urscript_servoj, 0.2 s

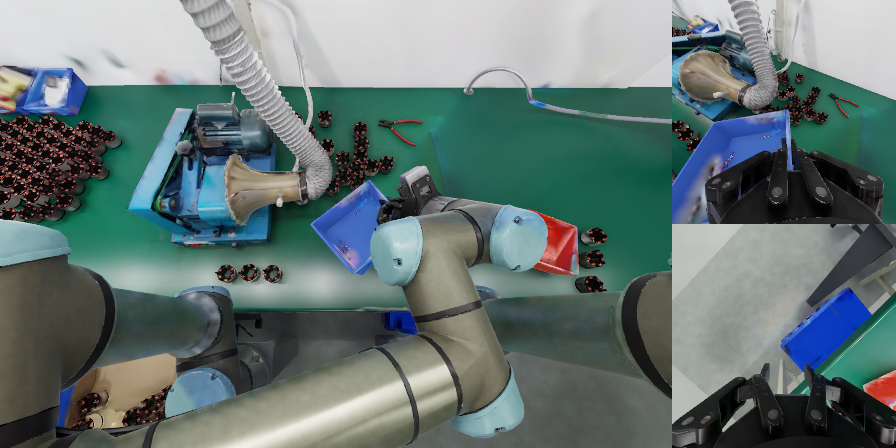R joints -12 -86 121 -126 -90 -55, 41 -721 111, 1 0 -100, 72 70 1, 58. L joints 14 -87 106 -97 -56 68, 385 -110 236, 50 30 -81, 54 -84 2, 7. Camera 150 6 788, 32 0 -95, 0 -100 0
servoj([-0.2043, -1.4977, 2.1054, -2.1907, -1.5723, -0.9570]) # right
rq_move(85) # right
servoj([0.2438, -1.5112, 1.8446, -1.6951, -0.9776, 1.1940]) # left
rq_move(234) # left

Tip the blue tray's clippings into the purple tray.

servoj([0.2775, -1.4875, 1.7868, -1.6943, -1.0018, 1.1878]) # left
rq_move(255) # left
